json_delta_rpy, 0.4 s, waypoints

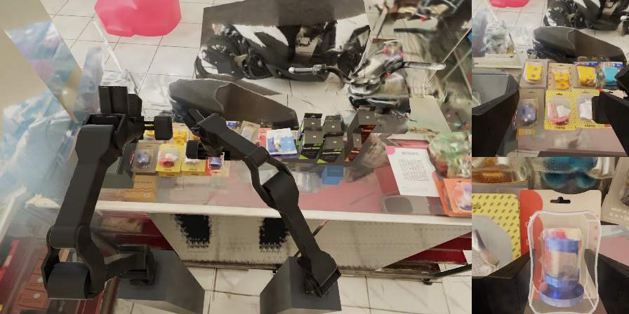R 391 69 54, 27 -3 -96, -1 -100 3, 46. L 349 256 274, 74 1 -68, 2 -100 1, 86. Camera -124 -20 852, 54 2 -84, 5 -100 1

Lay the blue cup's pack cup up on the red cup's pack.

{"right": {"position": {"x": 0.1, "y": 0.0, "z": -2.3}, "grip": 0.79}, "left": {"position": {"x": 0.0, "y": 0.0, "z": 0.1}, "rotation": {"roll": 0.0, "pitch": -0.1, "yaw": 0.0}}}
